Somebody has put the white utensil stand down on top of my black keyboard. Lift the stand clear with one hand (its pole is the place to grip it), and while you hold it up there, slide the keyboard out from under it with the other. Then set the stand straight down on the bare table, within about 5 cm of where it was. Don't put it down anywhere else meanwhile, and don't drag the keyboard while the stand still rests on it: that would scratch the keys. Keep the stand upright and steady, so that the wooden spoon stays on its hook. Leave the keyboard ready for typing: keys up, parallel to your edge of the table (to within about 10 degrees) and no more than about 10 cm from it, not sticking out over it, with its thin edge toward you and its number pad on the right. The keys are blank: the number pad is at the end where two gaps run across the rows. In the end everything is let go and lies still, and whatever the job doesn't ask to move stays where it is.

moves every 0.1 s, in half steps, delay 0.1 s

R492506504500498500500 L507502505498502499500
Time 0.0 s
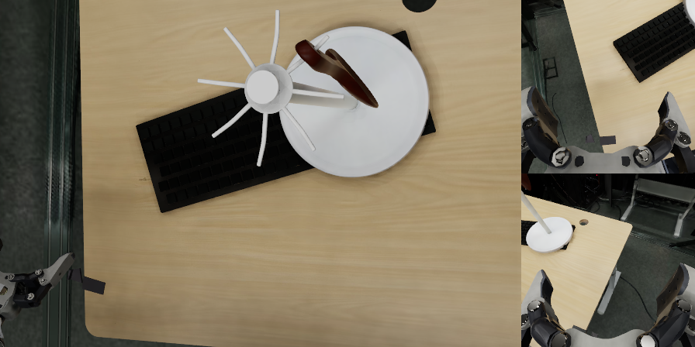C609 R558652231462528588591499540127e538674126 L363676227521559578597499475126e349644100

R483510505502496501500 L513506511497504497500
R466522511504492501500e497496478 L525510524494508494500
R454530516503488503500e497494473 L534516531493510491500
R442544513501484503500 L542516538491512490500
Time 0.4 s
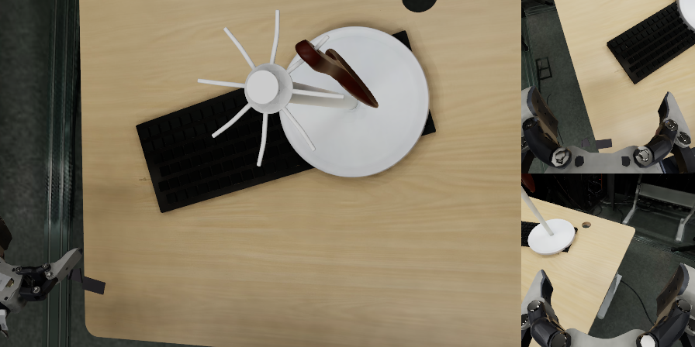C609 R554654233458525587590498544127e536674124 L367677230526561575596495471126e347645105

R441544517504486501500 L545520541489512490500
R447536517505488504500e482506498 L538516537493510491500
R447532517505486504500e489502494 L538516537493512491500
R442542515503484503500 L544518539489514490500
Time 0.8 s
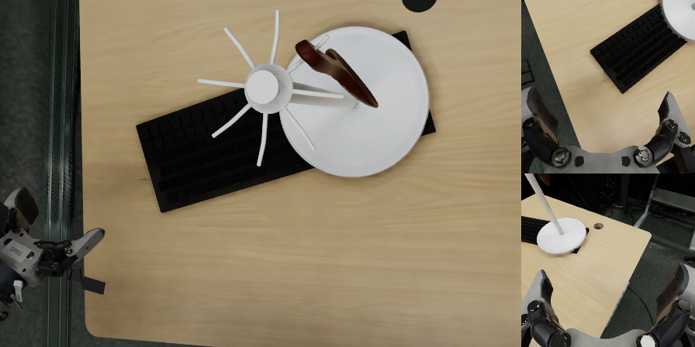C609 R544660236451522584586498551127e533675123 L375680237535563569593487465126e343648115

R441540517505486504500 L543518541491512490500
R440546513501486503500 L545518541491512490500
R438546514501484503500 L547518540489514488500
R440542515504484501500e536482494 L543516541491512488500
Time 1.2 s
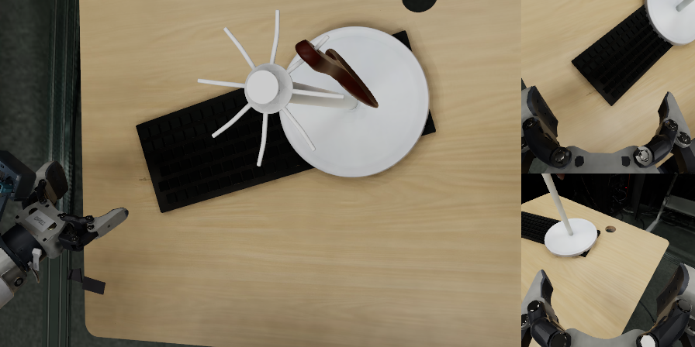C609 R532669240442518579580497559127e537673120 L385685245547565560587476457126e342651130

R440544515504484501500e534486501 L543518541491512490500
R440548515501484503500 L547518542489514490500
R443544516501486503500 L543516541491512490500
R443536518505486504500e517498523 L543518541491512490500
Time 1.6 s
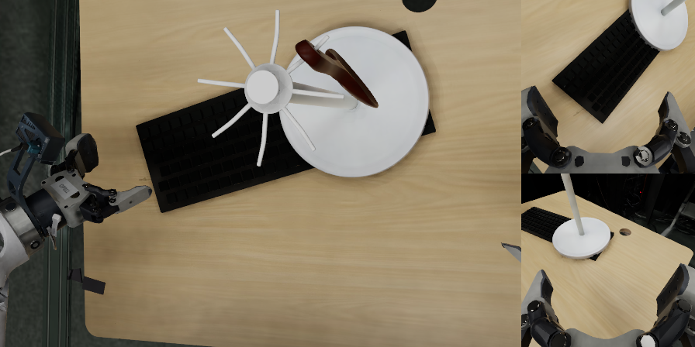C609 R520677243434515573574496567127e541671121 L394688253557565550581466451126e345654144

R439538517505484504500e520496526 L547520540489512488500
R443542516504484501500 L543516541489512488500
R443538518504486501500 L543516541489512490500
R440536521505486504500e509502539 L544518543491512490500
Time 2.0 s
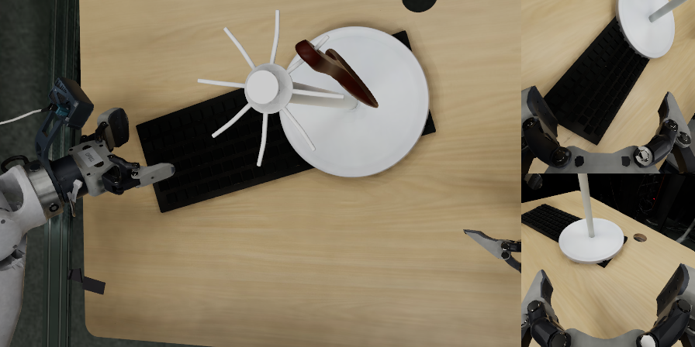C609 R509685247426511567566494575127e543671127 L403692260566563540573456447126e351656158

R441536517505486504500e520496539 L544518539491512490500
R445540519502488501500 L543518541489512490500
R441538524502488501500 L546518544489512490500
R450526522503490503500e512496544 L538514537491510490500
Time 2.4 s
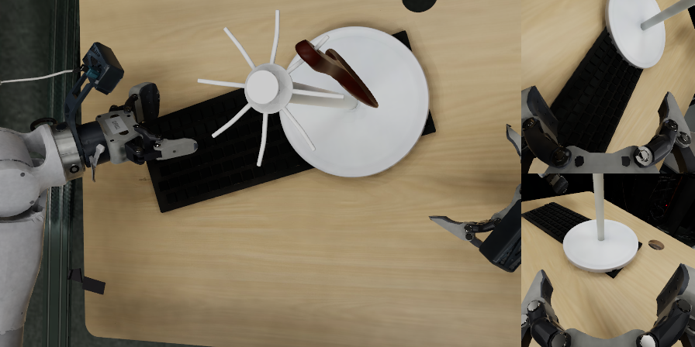C609 R499691250421508561560493580127e544672134 L411695267573561530565449445126e357655170

R456520523501494503500e518490540 L530512528492508493500
R460522518501494498500 L524510523494506494500
R462516516 L522508521494506494500
R474510514e512492527 L514506515495504496500
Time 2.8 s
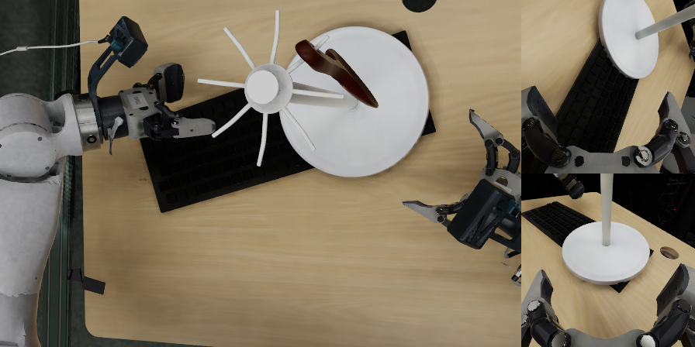C609 R489697254418507556556492583127e545671142 L419698273579557521558441443126e366650182

R479508512501498503500e521486524 L509504512
R482510509 L508504507498502499500
R484508509 L507502505e502482518
R486504510 L506502506498502499500e500484517
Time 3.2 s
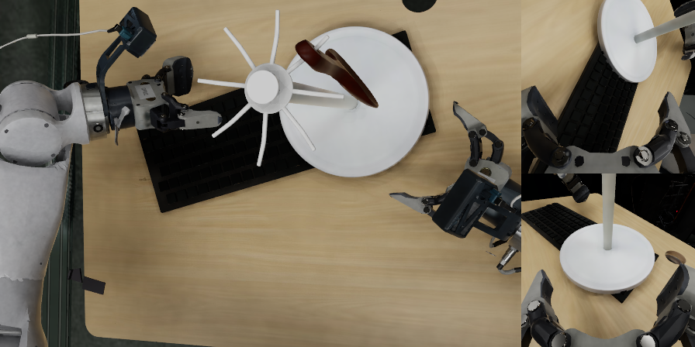C609 R485698257417506555555492583127e547670146 L421699275581556519555439443126e369647187

R487504508e514490515 L501506504
R492502506e521486514 L501502503
R493504502
R490504505
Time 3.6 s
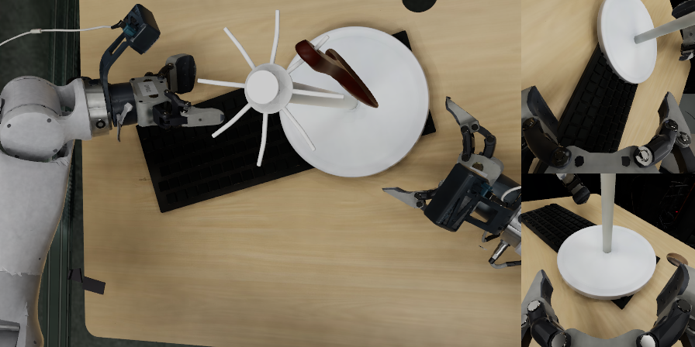C609 R483699258417505556555492583127e548669149 L421700276581556517555439443126e369646189

R491504507
R492502504e506494508
Re509494505
hold
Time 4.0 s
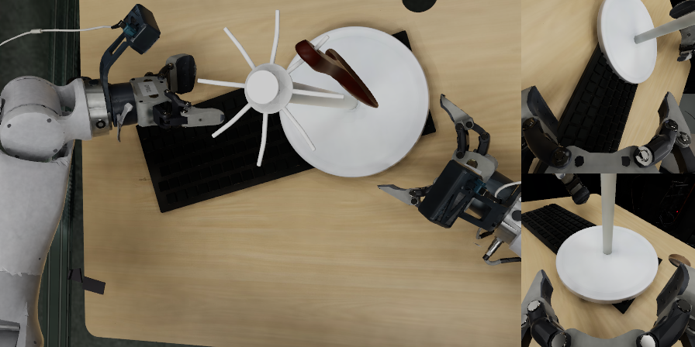C609 R481699259417505556555492583127e548669150 L421700276581557517555439443126e369646189

hold
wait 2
R491502507499500497491 L500506500
R483506511499500497491 L500510500
R465508521498500499472 L499522496
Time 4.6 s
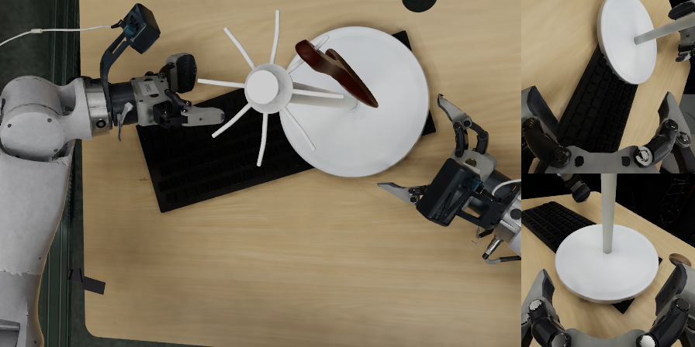C609 R481700260417507555555492583121e548669151 L421700276581556518555439443126e369645189

R451514529496500499477 L498530495
R443510535498500499463 L498534493
R446508534500500500474e470504542 L498530495
R465506521500500500485e485498531 L499518497
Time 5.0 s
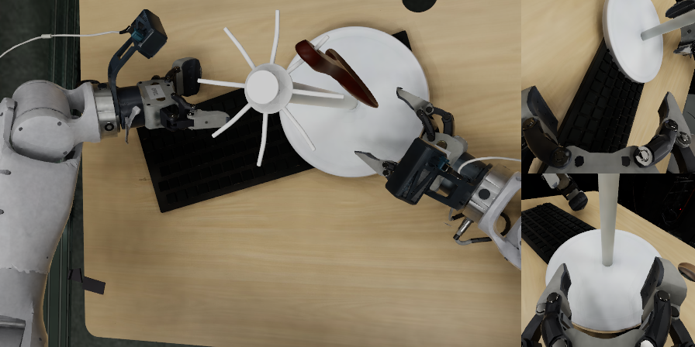C609 R472702266417508556555492583082e542671157 L421705275581556518555439443126e371645190

R471504517498498499478 L498512499
R470504519500500500480 L500510500
R468502518500500500488 L501512498
R480502510 L501508498
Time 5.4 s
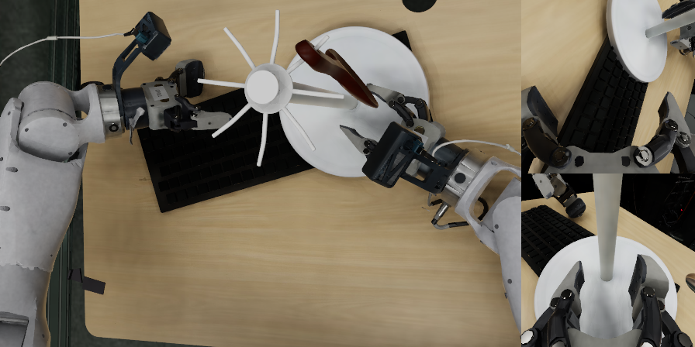C609 R466702270417508556555492583055e538671162 L421708275581556518555439443126e372645191

R484502509500500500486 L498506499
R484504509500500500486 L498506499
R482504509500498500491 L498508499
R487502508 L501506498
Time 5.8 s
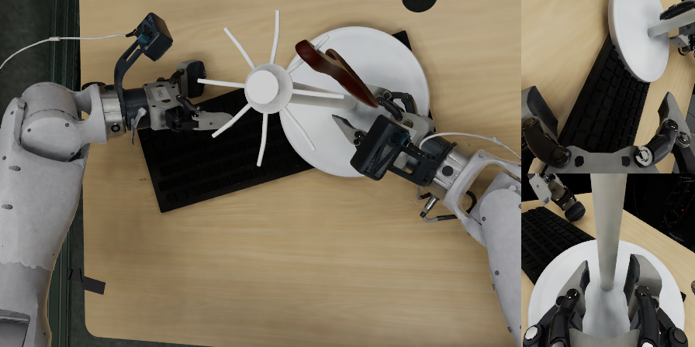C609 R463703272417508555555492583042e536671164 L421709275581556518555439443126e373644191

R487502506 L499508497
R490500503 L499508497
R490500503500500500495 L499510496
R488502504500500500495 L499510496
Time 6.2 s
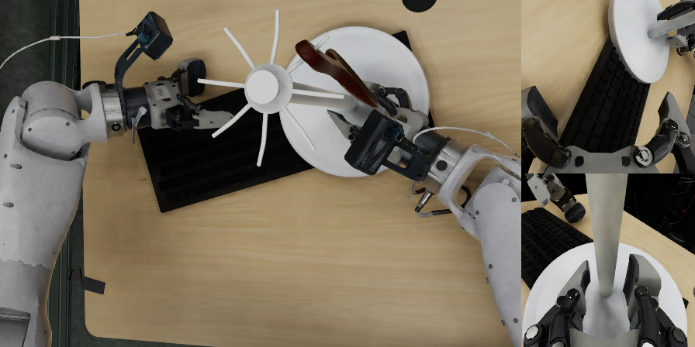C609 R461703273417508555555492583040e534671166 L421709276581556518555439443126e373644192

R488502504 L498510495
R492502504500500500463 L498510493
R496502501500500500463 L498510493
R496502499498500499477 L498510493
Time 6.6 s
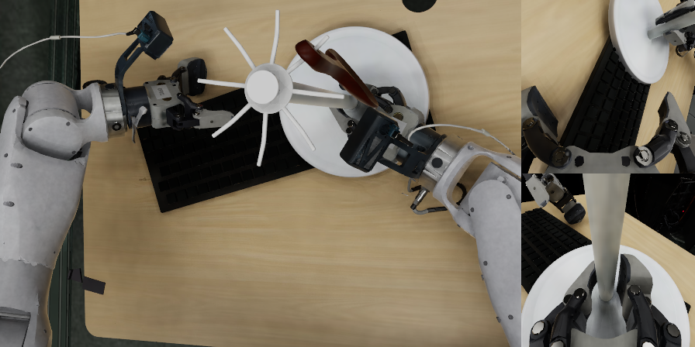C609 R460703274417508555555492583023e533671167 L422709276581555518555439443126e374643192

R497502501498500499482 L498510495
R498502499500500500482 L498510495
R498502499499500502482 L498510495
L498510493
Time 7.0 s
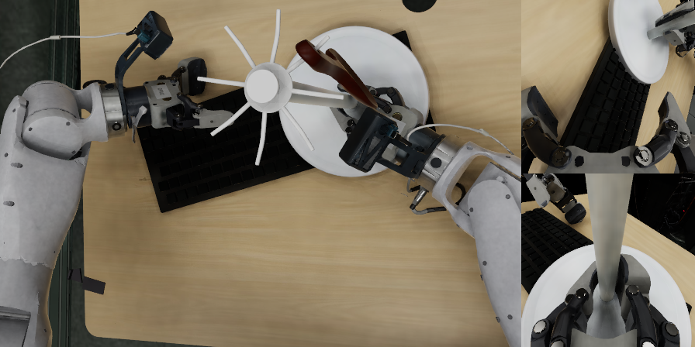C609 R459703274417508555555492583019e533671167 L422709276581555518555439443126e374643192

L498510493
L498510493
L498510493
L498510493
L498510493
L498510493
L498510493
L498510493
L498510493
L498510493
L498510493
L498510493
R498498499 L498510493
R498494499 L498510493
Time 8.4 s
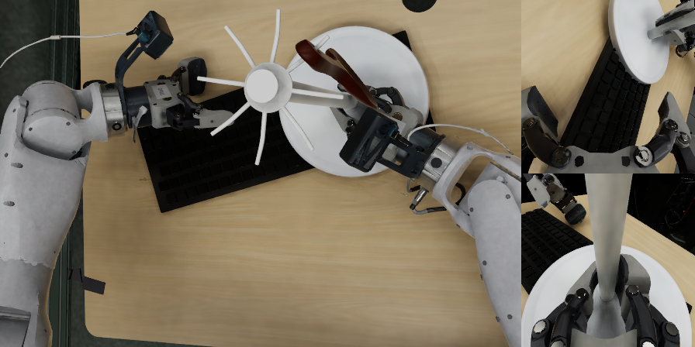C609 R459703274417508555555492583019e533671167 L422709276581555518555439443126e374643192

R498480499 L498510493
R500466500 L498510493
R499442502499500502490 L498510493
R500420506 L498510493
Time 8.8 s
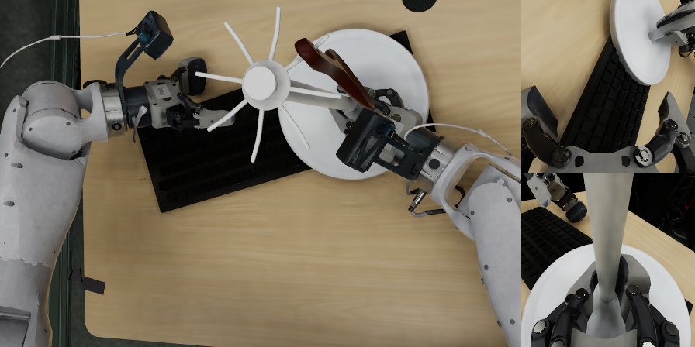C609 R459702273417512555555494583019e534671166 L422709276581555518555439443126e374643192

R497396508503500503490 L498510493
R498392506 L498510493
R498382506502498505490 L498510493
R500378506 L498510493
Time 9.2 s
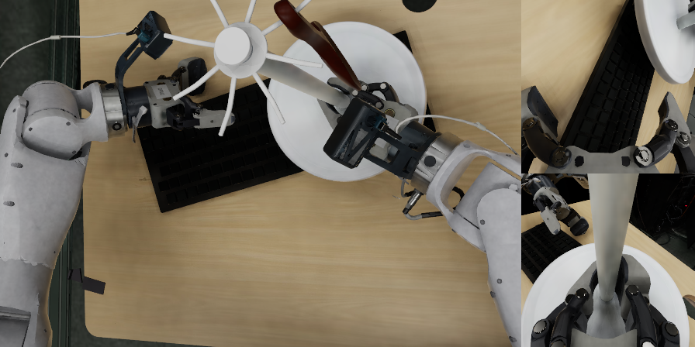C609 R459688273417514555555496584018e537670164 L422709276581555518555439443126e374643192

R500368506505500504490 L498510493
R500362506508500503490 L498510493
R501360504509500503490 L498510493
R502360505509500505490 L498510493
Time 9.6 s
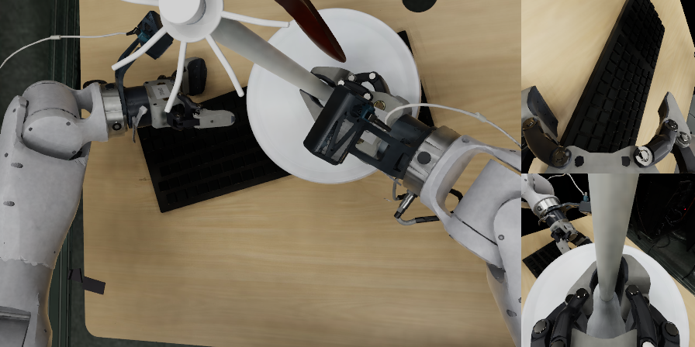C609 R459670273417516554554498584018e539669166 L422709276581555518555439443126e374643192

R501364504507500505490 L498510493
R501366504508500503490 L498510493
R501382503509500503490 L498510493
R502398501509500505490e490488528 L498510493
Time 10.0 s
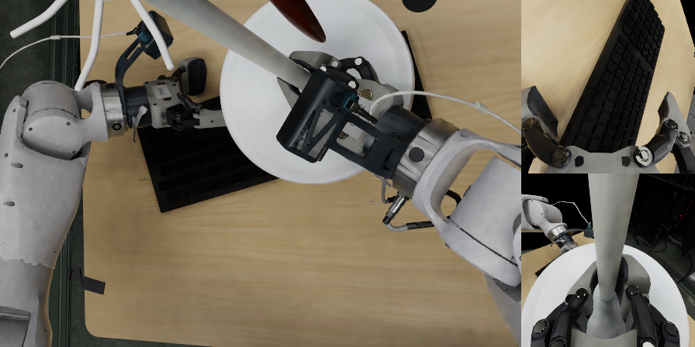C609 R459647274417515554555497584018e540665172 L422709276581555518555439443126e374643192

R502426501505500504490e489492519 L498510493
R500438500505500504490 L498510493
R500456500507500505490 L498510493
R500468500507500505490 L498510493
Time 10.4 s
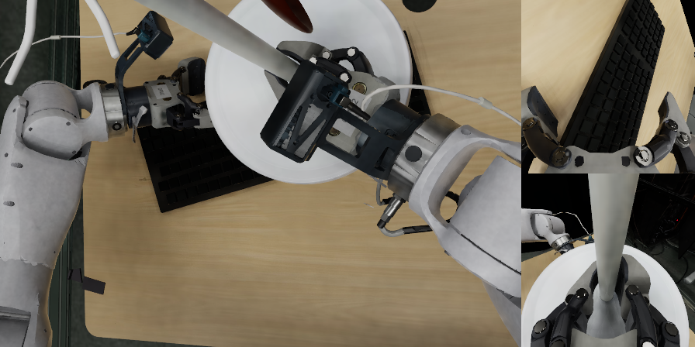C609 R459637274418515555555497584018e540663175 L422709276581555518555439443126e374643192

R500476500505500504490 L498510493
R499476497505500504490 L498510493
R499476497505498504490 L498510493
R499478497 L498510493
R500482500 L498510493
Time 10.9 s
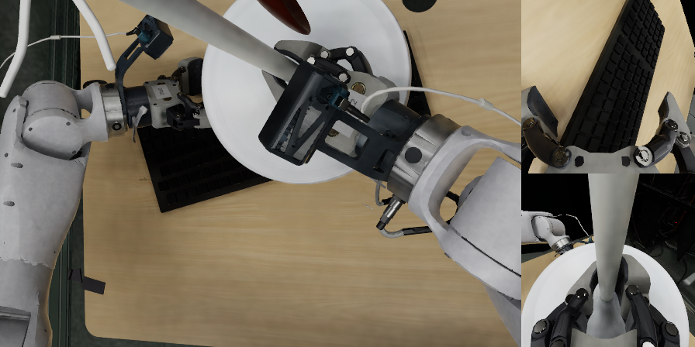C609 R459636274418514555555496584018e540663176 L422709276581555518555439443126e374643192

R500488500 L498510493
R500492500 L498510493
R498496499 L498510493
L498510493
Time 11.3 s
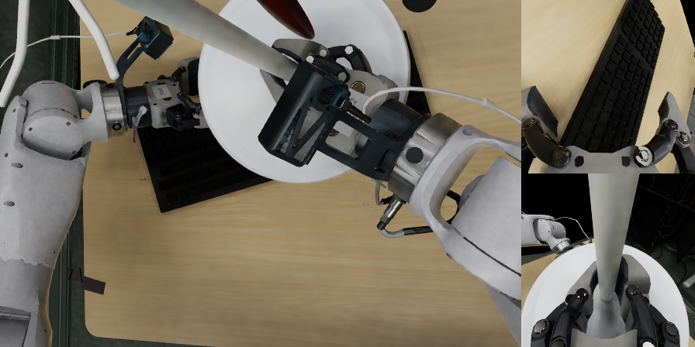C609 R459634274417512555555496584018e539663176 L422709276581555518555439443126e374643192

L498510493
L498510493
L497506490
L497502490
L499500485
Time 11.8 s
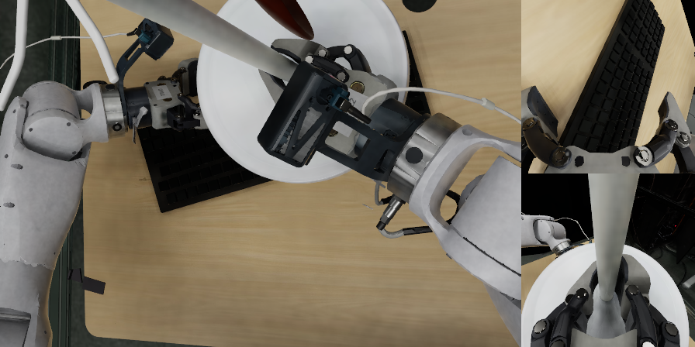C609 R459634274417512555554495584018e539663176 L422709276581556518555439443126e373644192

L500496481
L502496471501498498500
L504496465501496498500
L506500453501494498500
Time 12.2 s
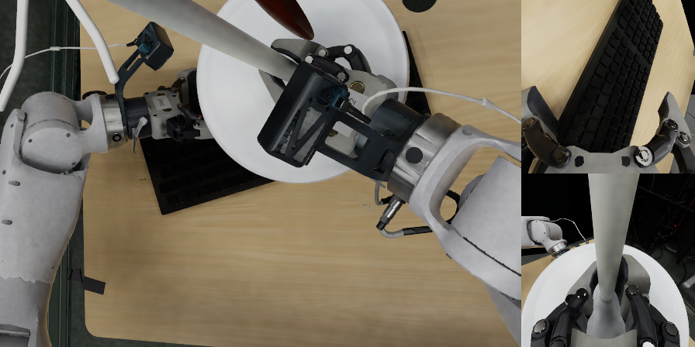C609 R459634274417512555554495584018e539663176 L422708271581556519556439444126e369649185

L509502444500492500500
L513504434498492499500
L515506427498492499500
L500500500500500500500
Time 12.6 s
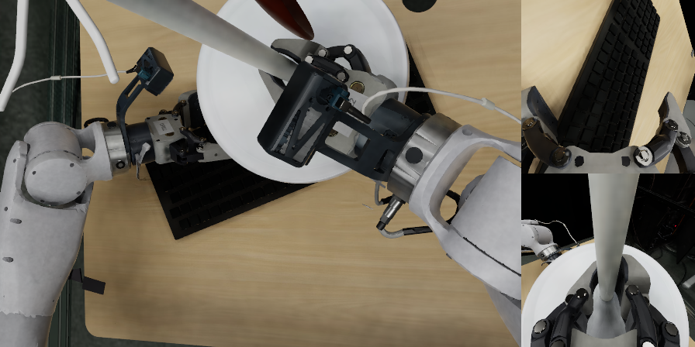C609 R459634274417512555554495584018e539663176 L423707264579556524559439448126e364655174

L500500500500500500500
L494488517501492503500
L500496494
L499496502
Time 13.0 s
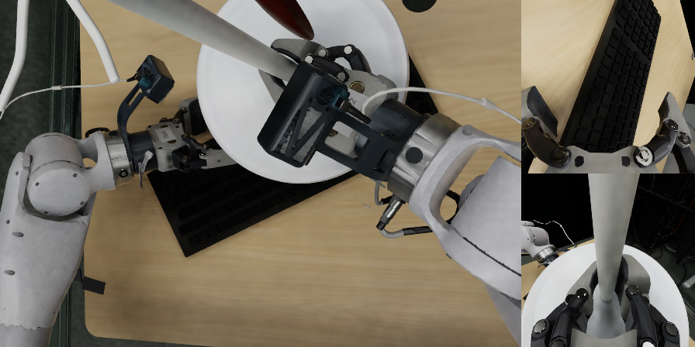C609 R459634274417512555554495584018e539663176 L423708262579557525560439449126e362657171

L499496504
L499496504
L501496498501504498500
L502498494501510498500
L507502486501518498500
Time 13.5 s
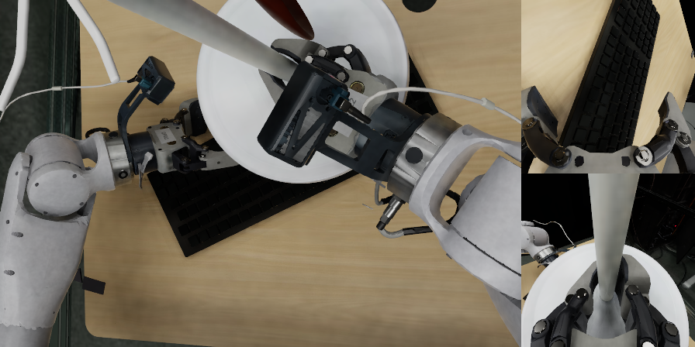C609 R459634274417512555554495584018e539663176 L423708262579556523559439447126e362656171

L512504479501524498500
L513502475498514499500
L514500473
L518500462500494500500
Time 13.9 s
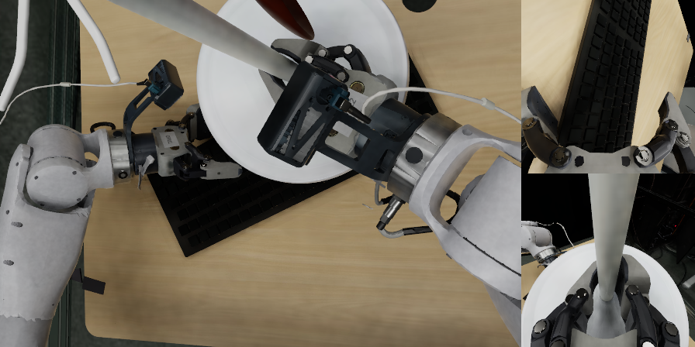C609 R459634274417512555554495584018e539663176 L425708258582556514552438441126e363656172

L519502452500486500500
L525500441500482500500
L529502436498480499500
L521500452499486497500
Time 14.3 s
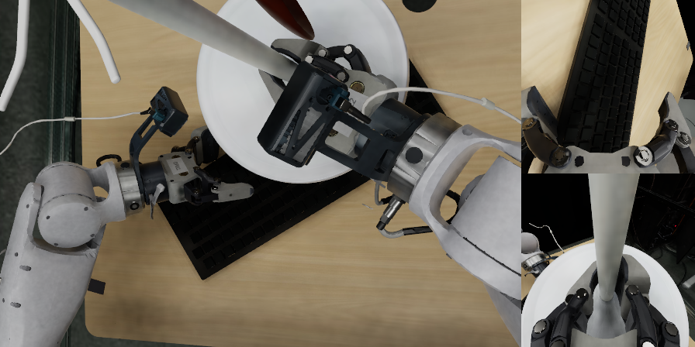C609 R459634274417512555554495584018e539663176 L429707250579556524559439448127e360660161

L514498471499492497500
L512490508
L518486534
L538484549
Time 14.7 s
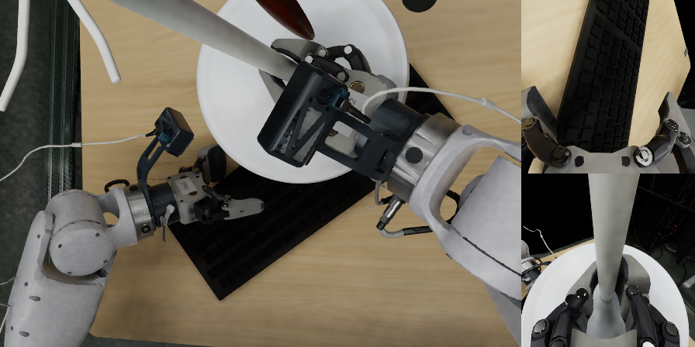C609 R459634274417512555554495584018e539663176 L432706247578556528562438452127e360662155

L550486552
L550490543
L550494543
L556498545
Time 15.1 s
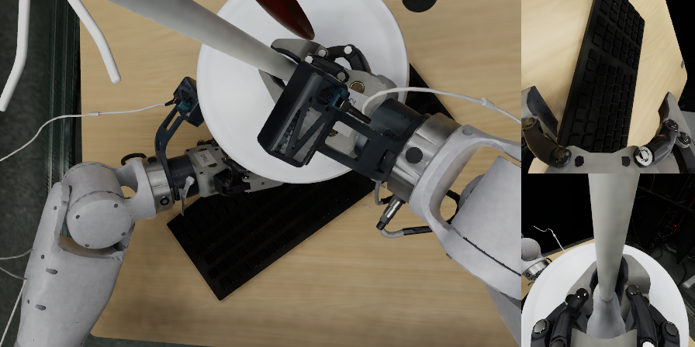C609 R459634274417512555554495584018e539663176 L441704256578556528562438452127e367662164

L561496545
L561496545
L560498547
L560498547
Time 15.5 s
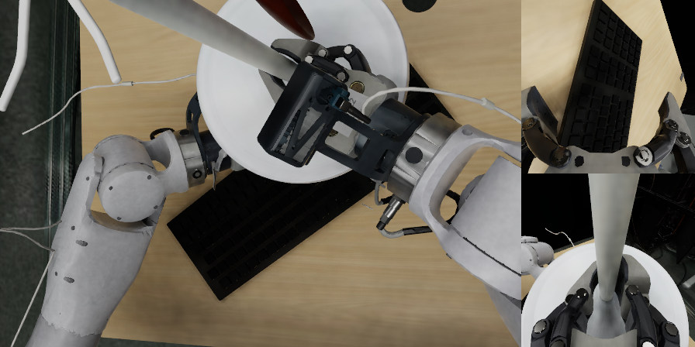C609 R459634274417512555554495584018e539663176 L453704265578555528562438452127e376660174

L555498543
L547496536
L539498529
L530498523
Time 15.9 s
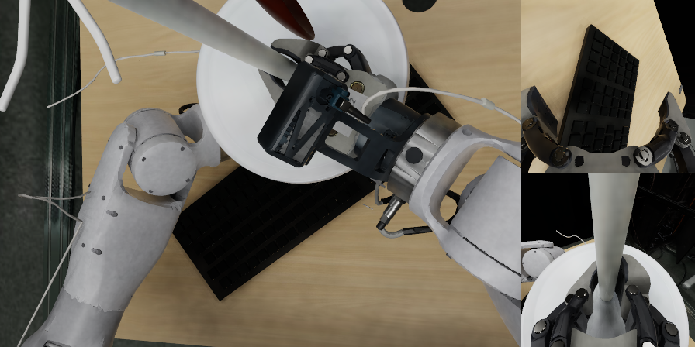C609 R459634274417512555554495584018e539663176 L462704272578555528562438452127e385656182

L525498519
L516498514
L513498511
L511500510
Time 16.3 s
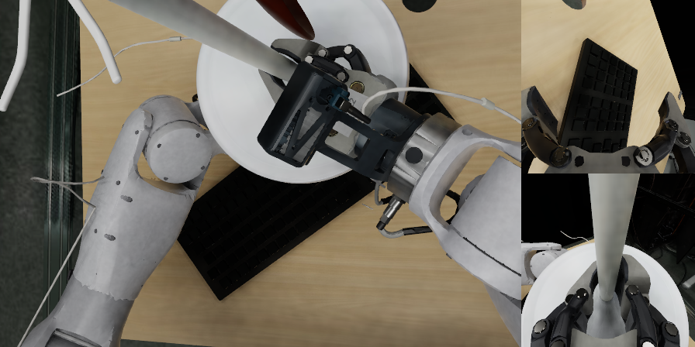C609 R459634274417512555554495584018e539663176 L467704276578555528562438452127e390652187

L512498508
L512498508
L512498508
L510498508
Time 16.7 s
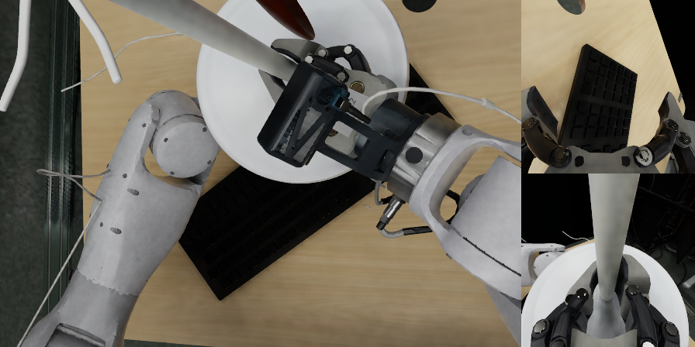C609 R459634274417512555554495584018e539663176 L469704278578556528562438452127e392650189

L510498508
L507498505
L503498503
hold
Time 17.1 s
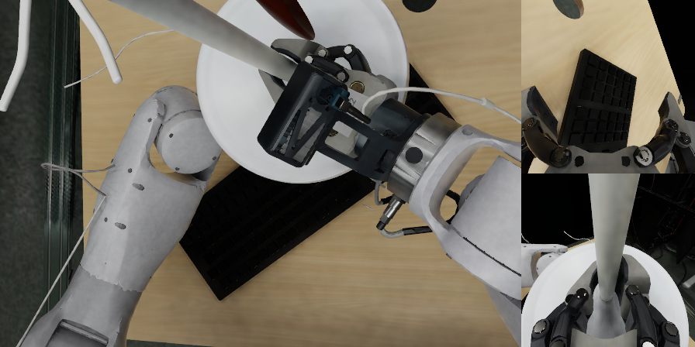C609 R459634274417512555554495584018e539663176 L471704279578556528562438452127e394649190

hold
hold
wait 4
L501506496
L502514494
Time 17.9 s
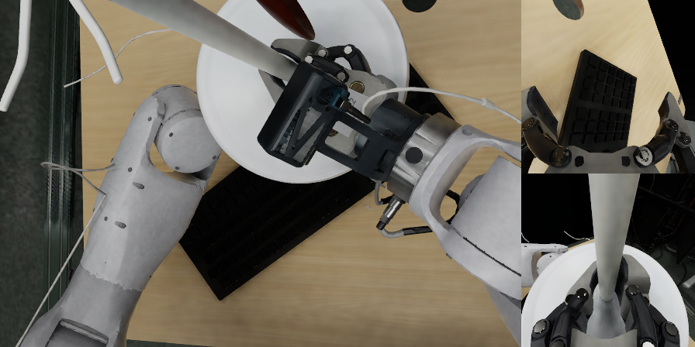C609 R459634274417512555554495584018e539663176 L471704279578555528562438452127e394648190

L506522489499502502500
L508530484
L514520477500504500500
L519512471500506500500
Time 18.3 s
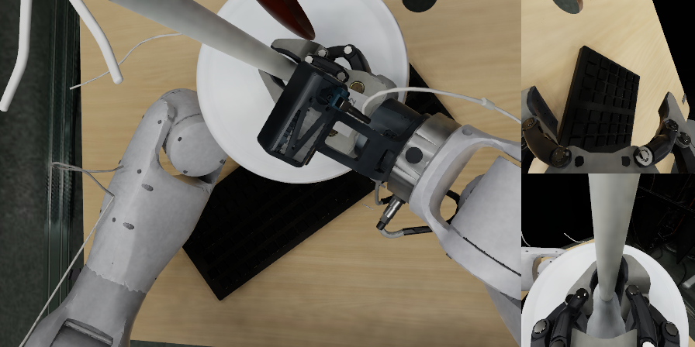C609 R459634274417512555554495584018e539663176 L472707277578556528562439451127e395649190

L526504463500510500500
L533502454498514499500
L538504448498516499500
L541504444498518499500
